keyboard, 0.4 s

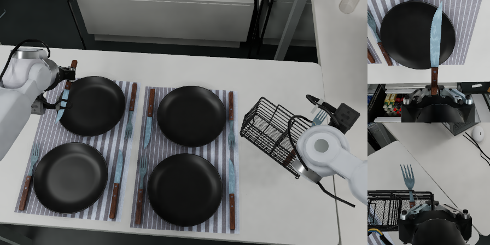R 344 928 373, 29 90 32, 75 0 -66, 3. L -325 969 638, 9 78 62, -99 2 11, 14. Camera 1102, 0 90 44, 100 0 0

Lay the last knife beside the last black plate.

R> x3 L> a45 f36 w8 k1 q1 x14
